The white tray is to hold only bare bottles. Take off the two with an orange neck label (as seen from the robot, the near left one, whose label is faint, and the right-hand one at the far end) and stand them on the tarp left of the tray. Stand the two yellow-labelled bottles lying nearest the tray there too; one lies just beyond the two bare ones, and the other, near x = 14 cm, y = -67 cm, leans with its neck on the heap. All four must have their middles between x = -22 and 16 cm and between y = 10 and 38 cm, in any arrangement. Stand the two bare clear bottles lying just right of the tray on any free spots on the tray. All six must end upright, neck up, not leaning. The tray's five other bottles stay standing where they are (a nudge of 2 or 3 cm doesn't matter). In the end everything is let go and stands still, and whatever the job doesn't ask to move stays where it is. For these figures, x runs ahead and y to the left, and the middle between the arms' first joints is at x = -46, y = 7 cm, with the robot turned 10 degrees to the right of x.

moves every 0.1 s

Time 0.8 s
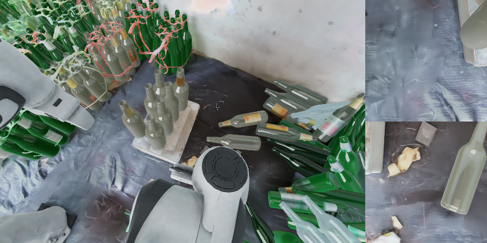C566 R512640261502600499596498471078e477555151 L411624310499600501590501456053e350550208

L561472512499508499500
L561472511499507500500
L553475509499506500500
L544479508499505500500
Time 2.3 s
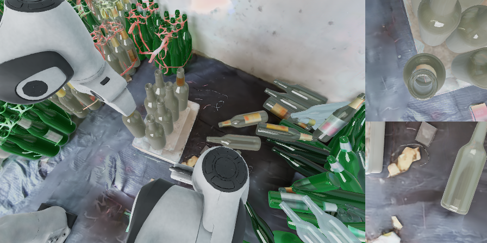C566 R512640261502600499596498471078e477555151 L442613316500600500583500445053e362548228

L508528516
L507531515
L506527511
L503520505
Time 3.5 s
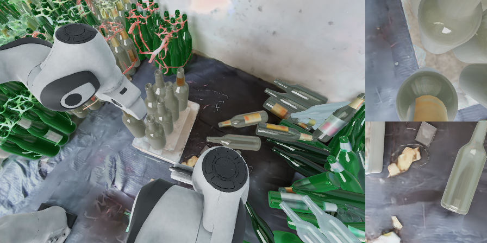C566 R512640261502600499596498471078e477555151 L445629321500600500584500445027e366549235

L500500501500500500473
L498494500
L497489500
L494478498
L492470497
L493474497
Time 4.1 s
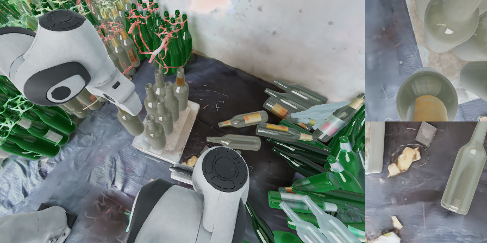C566 R512640261502600499596498471078e477555151 L442621321499600500584501445027e364548233

L495482498
L499493498
L500496499
L500497499
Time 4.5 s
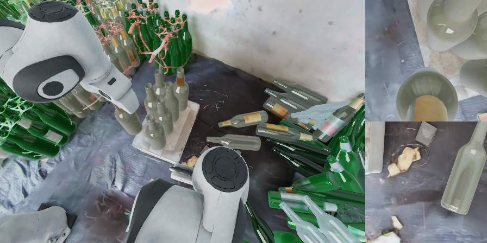C566 R512640261502600499596498471078e477555151 L442619321499600500584501445027e363548232

L500497499
L500497499
L500497499
L500498499
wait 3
L495500502
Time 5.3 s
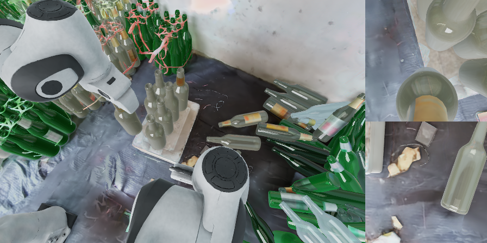C566 R512640261502600499596498471078e477555151 L441618321500600500584500445027e363548231

L490501504
L477505508
L469508510
L459517512
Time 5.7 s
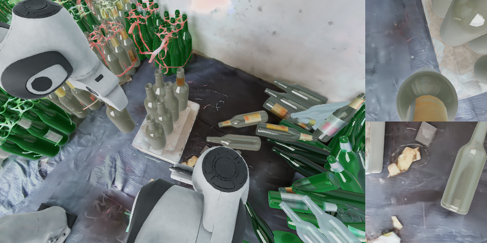C566 R512640261502600499596498471078e477555151 L431620324499600499584500445027e361548230

L456524511
L457537507
L460544503
L465549499
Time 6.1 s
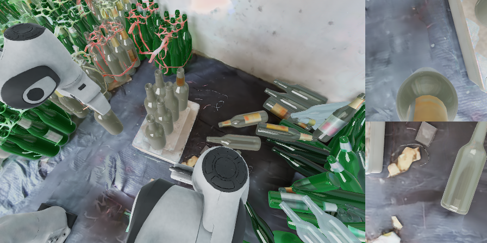C566 R512640261502600499596498471078e477555151 L413636327500600499584500445027e358548228

L468550498
L475543499
L481538500
L490527502
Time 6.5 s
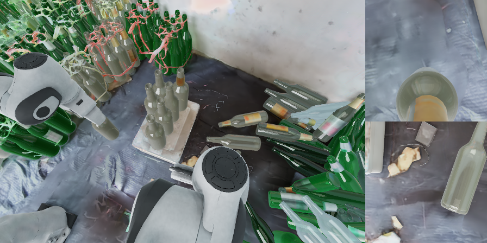C566 R512640261502600499596498471078e477555151 L403654326500600499584500445027e358548230

L494522501
L498514501
L499511501
L500507501
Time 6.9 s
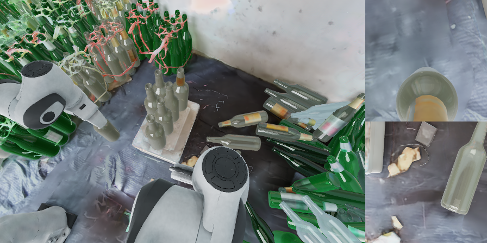C566 R512640261502600499596498471078e477555151 L402659326500600499584500445027e359548233

L500505501
L500502500501500500526
L500501500501500500526
L500501500500500500525
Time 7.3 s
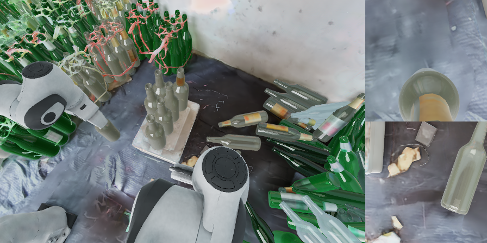C566 R512640261502600499596498471078e477555151 L402660327500600500584500445051e359548234

L499502499500500500505
L499503499
L500502500
hold
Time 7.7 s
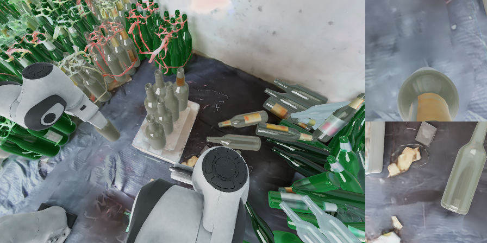C566 R512640261502600499596498471078e477555151 L402660326500600500584500445051e359548234

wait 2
L500495500
L500489500
L503476500
L505468500
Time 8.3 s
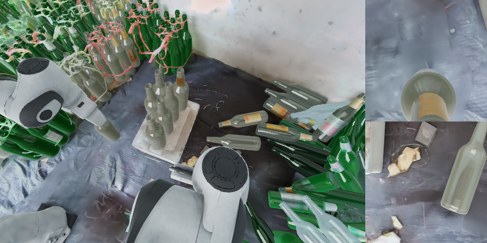C566 R512640261502600499596498471078e477555151 L403654327500600501584500445051e358548231

L515458503500501500500
L522454505501502499500
L533452508501502498500
L537454509502503498500
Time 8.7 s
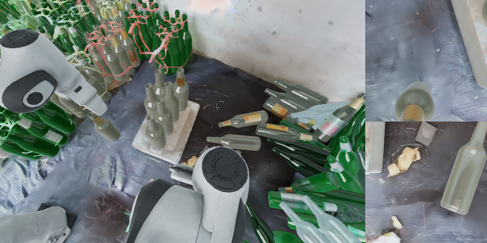C566 R512640261502600499596498471078e477555151 L414635330503600503582500442051e358548228

L543458512502503498500
L546460513502503498500
L548466515502503498500
L550470515502503498500
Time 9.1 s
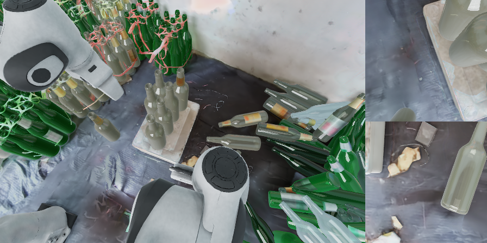C566 R512640261502600499596498471078e477555151 L434618336507599507578499438051e362549234

L553480516503504498500
L556486517503504498500
L558493518503504498500
L560496519504504497500
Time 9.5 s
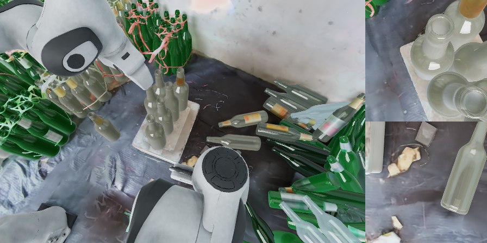C566 R512640261502600499596498471078e477555151 L458613342512599512574499433051e372553247

L559497519504504497500
L557497518504504498500
L546496515503503498500
L538496512502502499500
